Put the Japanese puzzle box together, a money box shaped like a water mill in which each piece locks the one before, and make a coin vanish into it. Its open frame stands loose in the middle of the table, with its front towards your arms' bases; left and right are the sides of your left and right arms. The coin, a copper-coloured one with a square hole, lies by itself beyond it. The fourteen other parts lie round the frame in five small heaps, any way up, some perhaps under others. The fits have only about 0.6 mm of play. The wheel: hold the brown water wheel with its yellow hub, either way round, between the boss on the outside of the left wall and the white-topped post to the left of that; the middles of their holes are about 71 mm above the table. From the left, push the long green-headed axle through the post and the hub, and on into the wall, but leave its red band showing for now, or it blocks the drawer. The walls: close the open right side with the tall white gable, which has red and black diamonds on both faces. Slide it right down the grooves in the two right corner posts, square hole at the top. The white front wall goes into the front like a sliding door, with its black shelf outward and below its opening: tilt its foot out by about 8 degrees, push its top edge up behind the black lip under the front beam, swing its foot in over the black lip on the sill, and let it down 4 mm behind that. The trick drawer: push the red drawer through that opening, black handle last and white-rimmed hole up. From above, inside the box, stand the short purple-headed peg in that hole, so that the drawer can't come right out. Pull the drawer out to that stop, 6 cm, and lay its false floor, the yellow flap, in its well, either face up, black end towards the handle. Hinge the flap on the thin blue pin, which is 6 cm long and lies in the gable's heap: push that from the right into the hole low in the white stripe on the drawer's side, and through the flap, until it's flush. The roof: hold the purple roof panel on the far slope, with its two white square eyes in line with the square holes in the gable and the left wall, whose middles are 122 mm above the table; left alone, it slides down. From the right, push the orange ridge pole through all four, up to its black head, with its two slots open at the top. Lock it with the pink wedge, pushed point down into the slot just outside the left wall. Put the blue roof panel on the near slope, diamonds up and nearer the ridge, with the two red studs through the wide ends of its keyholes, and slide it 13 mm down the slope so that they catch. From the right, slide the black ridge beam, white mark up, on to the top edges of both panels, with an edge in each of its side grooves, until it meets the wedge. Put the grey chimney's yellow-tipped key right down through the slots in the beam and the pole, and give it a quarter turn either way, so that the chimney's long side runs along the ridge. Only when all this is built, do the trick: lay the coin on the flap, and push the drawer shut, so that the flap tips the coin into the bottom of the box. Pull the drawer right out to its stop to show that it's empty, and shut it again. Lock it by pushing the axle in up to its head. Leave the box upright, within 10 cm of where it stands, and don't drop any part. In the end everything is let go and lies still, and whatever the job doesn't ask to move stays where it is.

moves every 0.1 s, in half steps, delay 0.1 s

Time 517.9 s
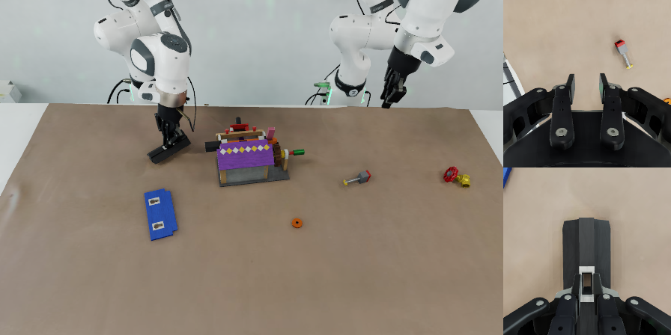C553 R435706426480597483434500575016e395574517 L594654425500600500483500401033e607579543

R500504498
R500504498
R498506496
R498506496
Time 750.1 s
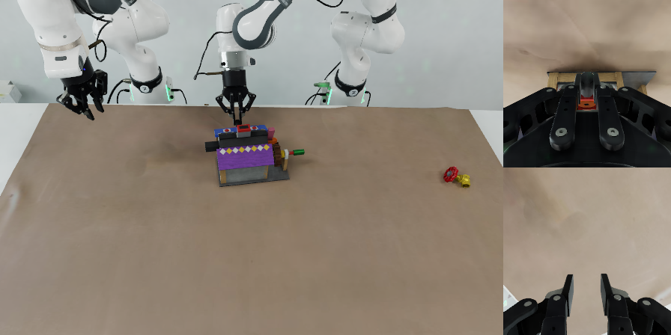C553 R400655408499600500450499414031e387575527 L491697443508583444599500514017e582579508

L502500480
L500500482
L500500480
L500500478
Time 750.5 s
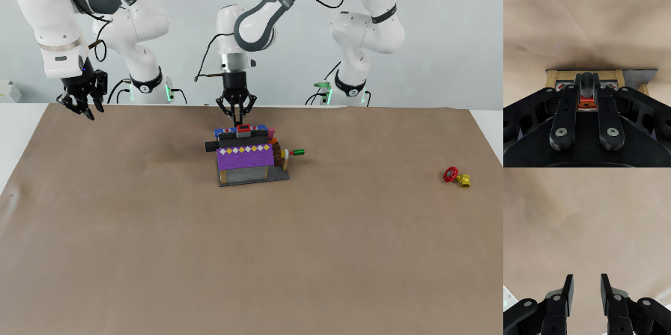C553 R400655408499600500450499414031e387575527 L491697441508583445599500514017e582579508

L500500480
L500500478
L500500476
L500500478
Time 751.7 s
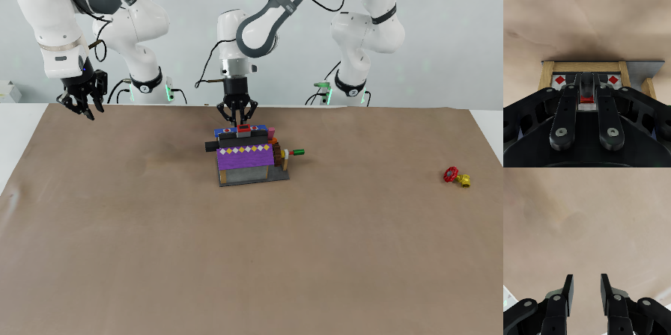C553 R400655408499600500450499414031e387575527 L492697434508583445599500515017e582580505

L500500476
L500500476
L500500476
L500500478
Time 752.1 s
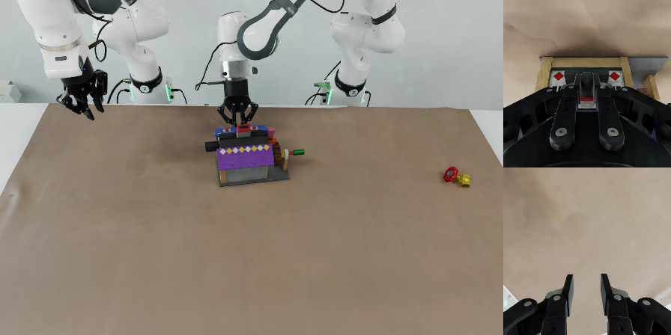C553 R400655408499600500450499414031e387575527 L493697432508583445599500515017e582580504

L502500476
L502498470
L503498468
L503498468
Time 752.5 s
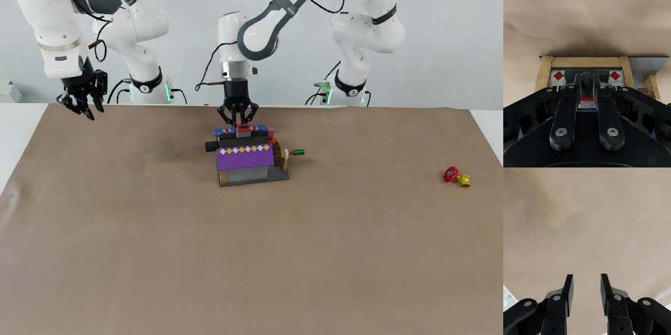C553 R400655408499600500450499414031e387575527 L493697432508583445599500515017e582580504

L500500500500500500490
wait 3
L500498494498502500490
L500498490496502498490
L502498484
L502498478
L502498472
L505498468
L505498468
L505498468
L505498468
L505498468
L505498468
L505498468
L505498468
L505498468
L502498476498502498514
L502498482498502500511
L502498488498500500511
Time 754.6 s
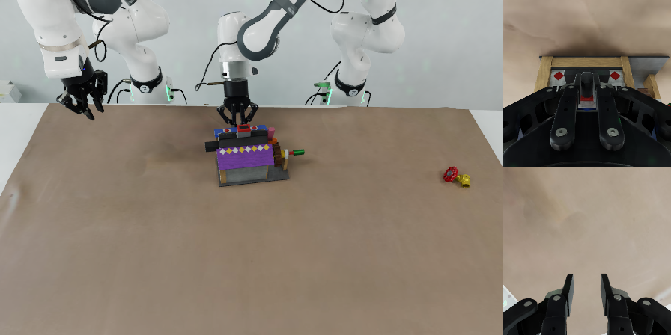C553 R400655408499600500450499414031e387575527 L493697431508583445599500515020e582580503

L500498492
L492498508
L488496518498504500500
L488494524496506500500
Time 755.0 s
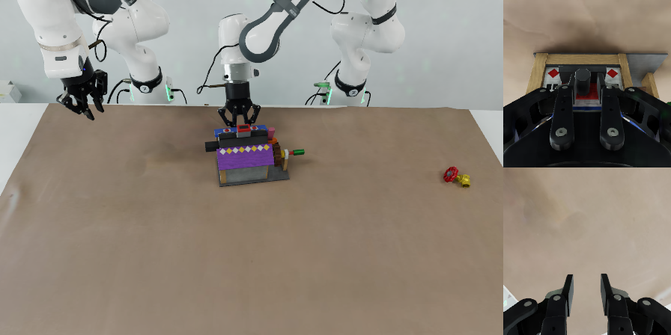C553 R400655408499600500450499414031e387575527 L494697430509583445599500516028e582580503

L488494524496506500500
L488494522496506500500
L492494520
L492496518
L494496518
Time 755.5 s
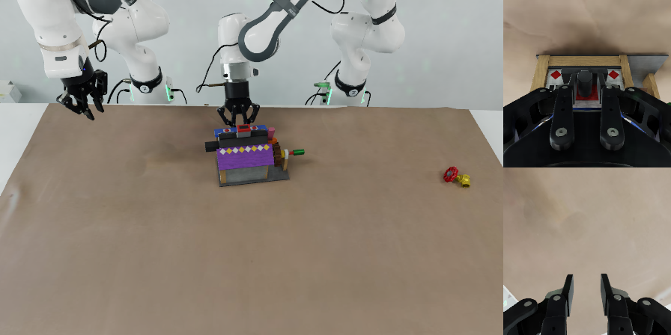C553 R400655408499600500450499414031e387575527 L493697431509583445599500515028e582580503

L494496518
L496494514
L498494508
L502494502
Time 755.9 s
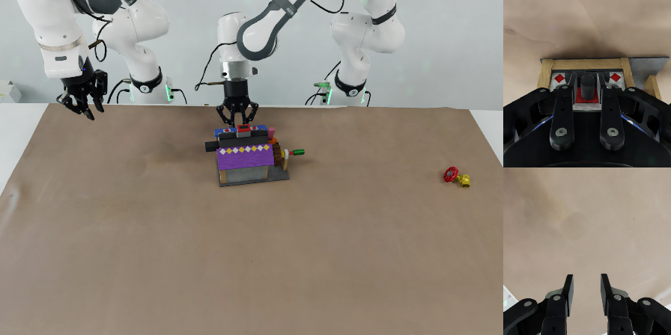C553 R400655408499600500450499414031e387575527 L492697433508583445599499512028e582580503

L504494500
L506494500
L506494500
L504494500
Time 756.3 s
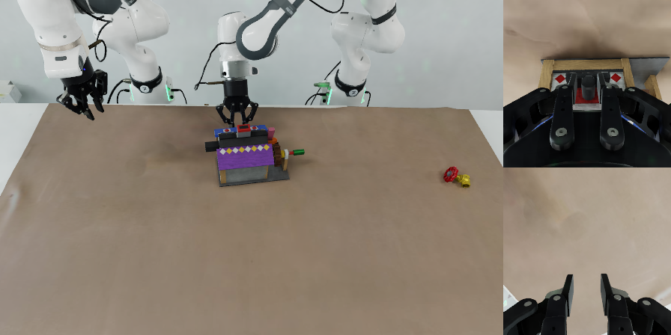C553 R400655408499600500450499414031e387575527 L492697433508583444599499513028e582580504

L502494500
hold
hold
hold
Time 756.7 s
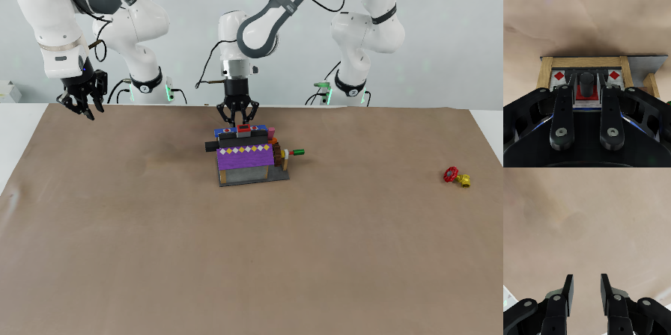C553 R400655408499600500450499414031e387575527 L493696433508582443599500513028e582580505

L500502500502498500472
L500502500502500500472
L500502500502500500473
L500502500502500500483
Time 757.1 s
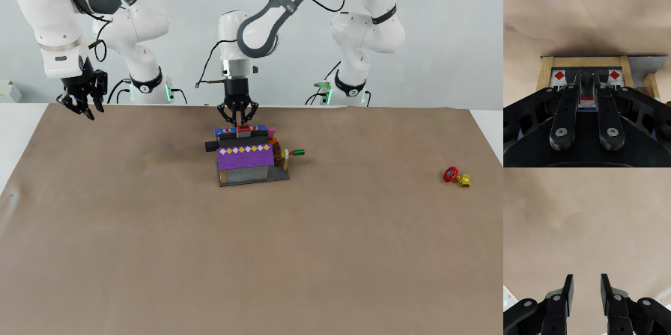C553 R400655408499600500450499414031e387575527 L493696433507582443599500513017e582580505

L500502500502500500483
L500502500502500500483
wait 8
L500502506
L498502512
L498502514
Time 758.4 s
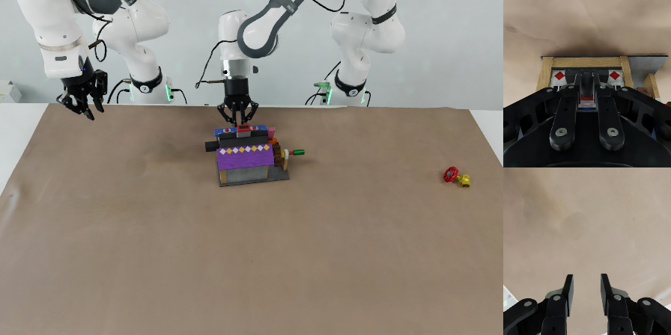C553 R400655408499600500450499414031e387575527 L492696433507582444599500513017e582580505

L498502520
L498502526
L496502528
L495502532
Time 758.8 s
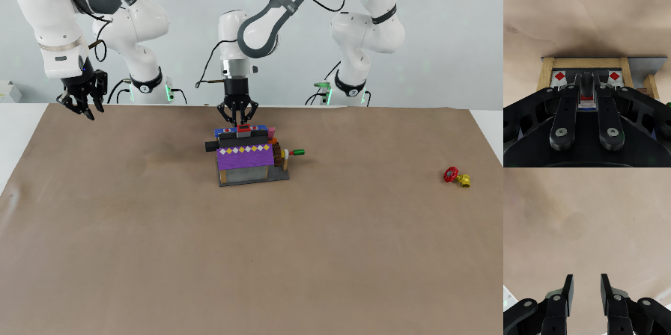C553 R400655408499600500450499414031e387575527 L492696433507583444599501514017e582580505

L495502536
L495502536
L495502538
L495502538
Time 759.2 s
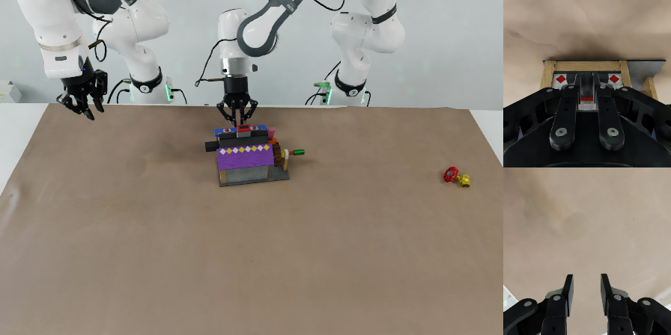C553 R400655408499600500450499414031e387575527 L492696436507583445599500513017e582580506

L497500536
L497500536
L497500536
L497500534
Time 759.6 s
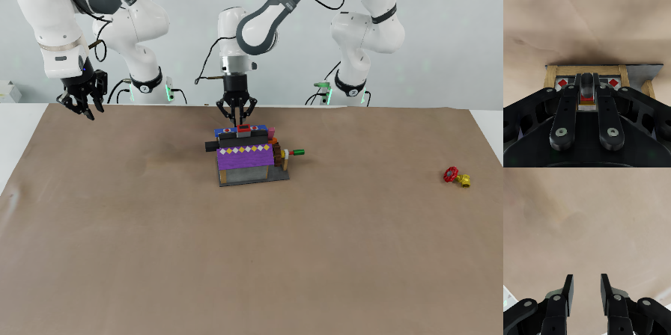C553 R400655408499600500450499414031e387575527 L491696438507583445599500513017e583579507

L497500536
L497500536
L497500536
L497500536
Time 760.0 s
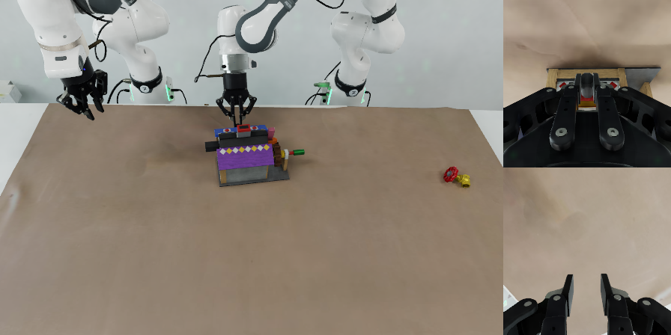C553 R400655408499600500450499414031e387575527 L491696441507583445599500512017e583579508

L497498536
L497498534
L497498536
L497498536
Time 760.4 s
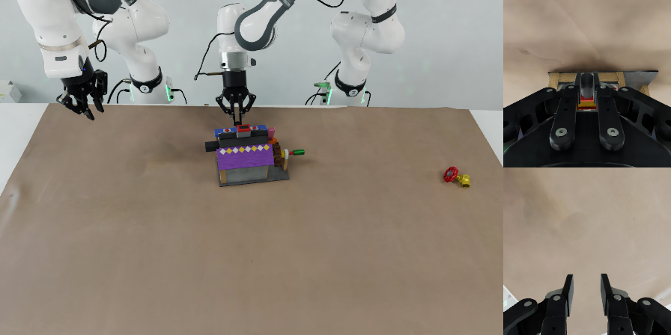C553 R400655408499600500450499414031e387575527 L491696443507584445599500512017e583579509

L497498534
L497498534
L497496534
L497496532
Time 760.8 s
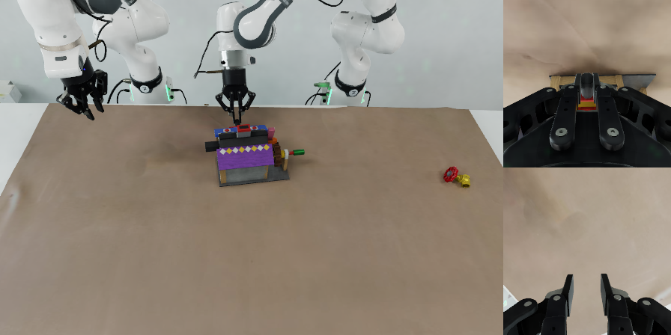C553 R400655408499600500450499414031e387575527 L490697446507584446599500512017e583579510

L497496536
L497496540
L497496540
L497496538
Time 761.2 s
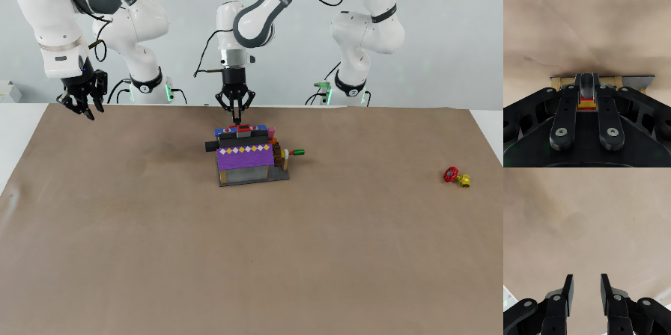C553 R400655408499600500450499414031e387575527 L490697447507584446599500512017e583579510

L497496534
L498496530
L500496528
L500496528
L500496528
L500500500500500500490
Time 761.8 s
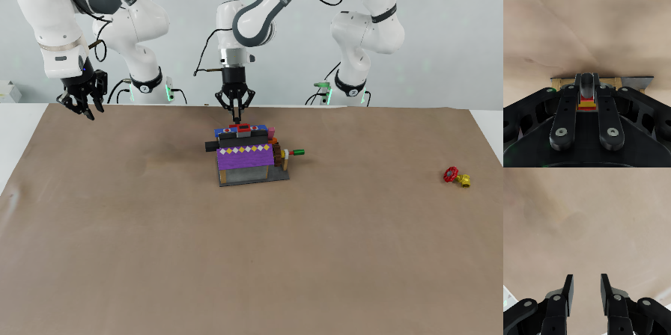C553 R400655408499600500450499414031e387575527 L490696448507583445599500513017e583579510

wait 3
L502500496498500500490
L504498490494498500490
L504498490
L504498490
L504498490
L504498490
L504498490
L502498492
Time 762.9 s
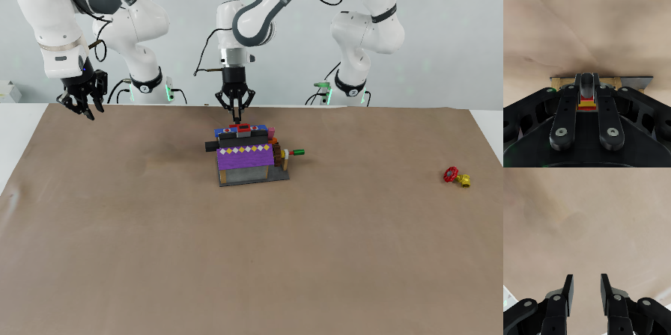C553 R400655408499600500450499414031e387575527 L490697448507583445599500513017e583579510

L502498492
L502498492
L502498492
L500498492
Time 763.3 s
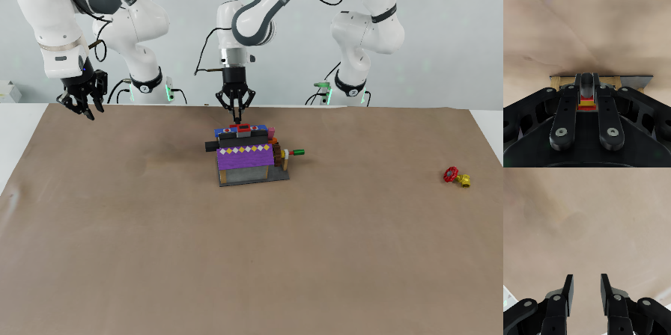C553 R400655408499600500450499414031e387575527 L490696448507582444599500513017e583579510

L500498492
L500498492
L500498492
L502498488
L502498484
L502498484
L500498484
L498500490
L498500492
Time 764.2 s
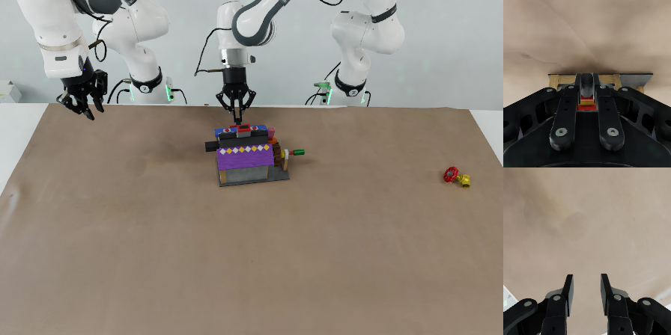C553 R400655408499600500450499414031e387575527 L491696446508582443599500514017e583579510

L496502496
L494502498
L494502498
L494502500
L496502494
L496502488
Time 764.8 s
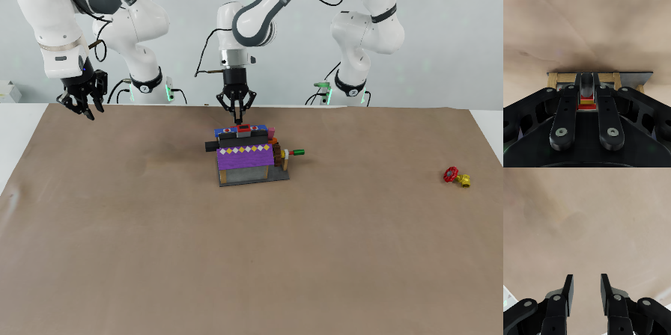C553 R400655408499600500450499414031e387575527 L491696445508582443599500514017e583579510

L498502488
L498502486
L498502486
L498502490
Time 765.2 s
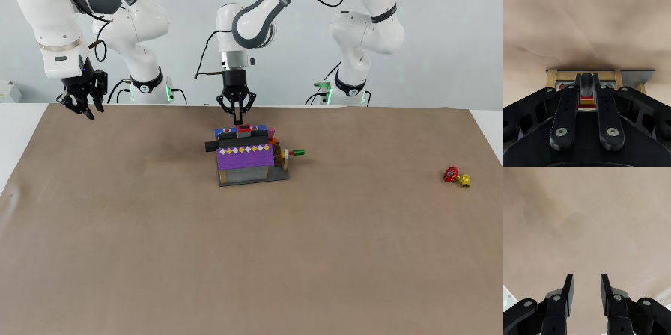C553 R400655408499600500450499414031e387575527 L491696443509582443599500515017e582579509

L498502488
L500502486
L500502488
L500502486
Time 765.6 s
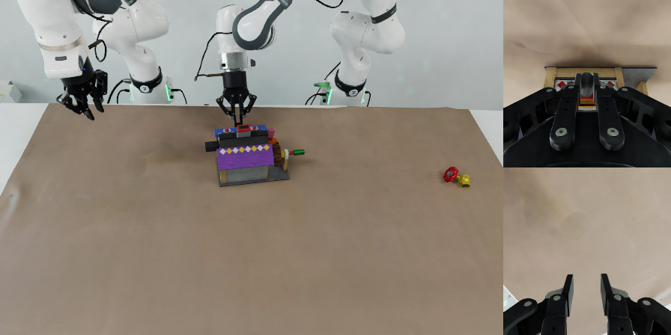C553 R400655408499600500450499414031e387575527 L492696441509582443599500515017e582579508

L500502484
L500502486
L500502482
L500502480
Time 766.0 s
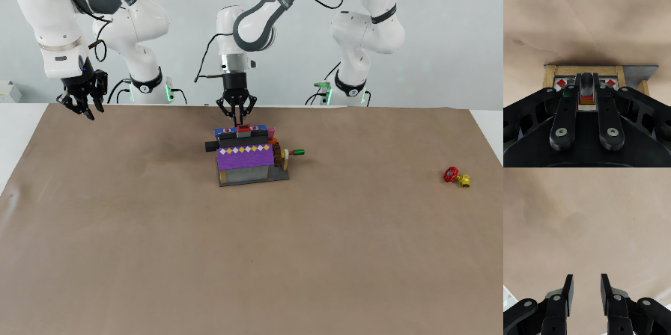C553 R400655408499600500450499414031e387575527 L492696439509582443599500515017e582580507

L500502480
L500502478
L502504476
L500504480502506500490
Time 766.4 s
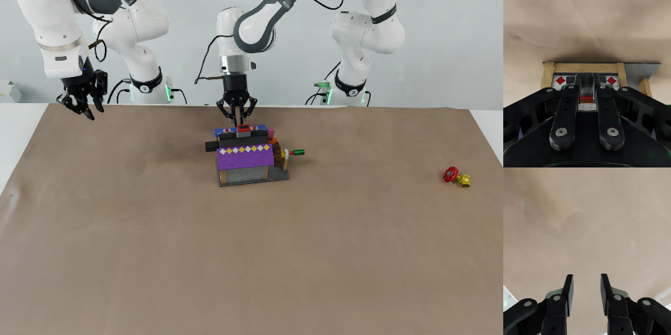C553 R400655408499600500450499414031e387575527 L492696437509582443599500516017e582580506

L500504478502506500490
L500504478502506500490
L500504480502506500490
L500504476502506500490
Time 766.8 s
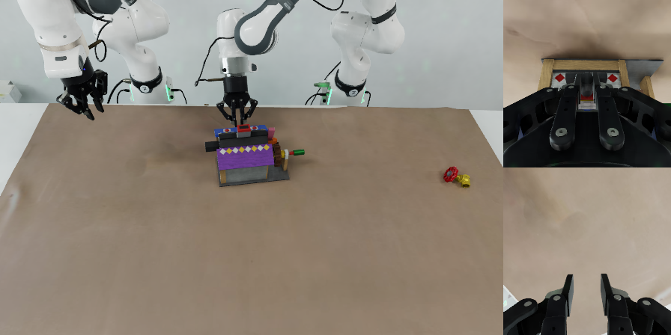C553 R400655408499600500450499414031e387575527 L492696435509581443599500516017e582580505

L500504476502506500490
L500504480504506500490
L500504480
L502504478
